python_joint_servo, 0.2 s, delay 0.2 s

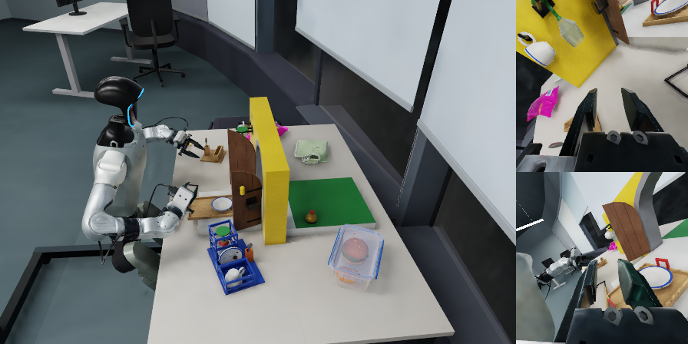R joints 4 -68 20 -20 86 -11 50, 224 -102 165, 42 89 19, 82 -28 -50, 25. L joints 30 36 29 -37 -7 6 -39, 230 225 97, 86 -35 -38, -51 -68 -52, 33. Camera 367 -1108 909, 6 82 -57, 100 -8 0
right.servo_j([0.078, -1.188, 0.352, -0.351, 1.508, -0.199, 0.866])
right.gripper.move(0.025)
left.servo_j([0.520, 0.622, 0.511, -0.645, -0.125, 0.097, -0.680])
left.gripper.move(0.033)

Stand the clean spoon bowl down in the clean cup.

right.servo_j([0.106, -1.150, 0.323, -0.386, 1.598, -0.138, 0.897])
right.gripper.move(0.026)
left.servo_j([0.551, 0.603, 0.735, -0.464, -0.445, 0.187, -0.790])
left.gripper.move(0.034)
